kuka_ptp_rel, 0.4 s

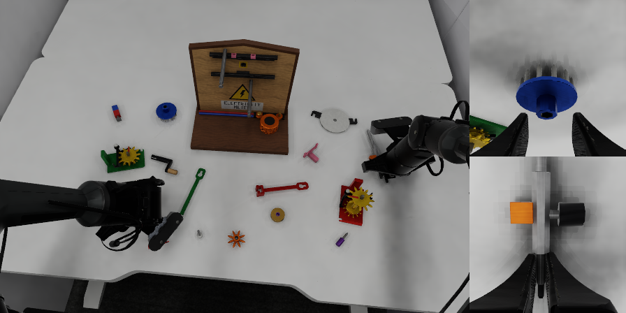R joints -6 119 -70 -2 34 -17, 407 -351 14, 18 -3 -98, 21 -98 6, 6. L joints -46 103 -45 41 52 44, 243 208 52, 25 44 -86, -86 51 1, 32. Camera 16 -43 702, 50 5 -87, 10 -99 0

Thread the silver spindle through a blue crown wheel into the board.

R: GRIP(0.0)
L: PTP_REL {A1 1.01, A2 1.33, A3 0.64, A4 1.59, A5 -1.84, A6 -1.17}
L: GRIP(32.3)
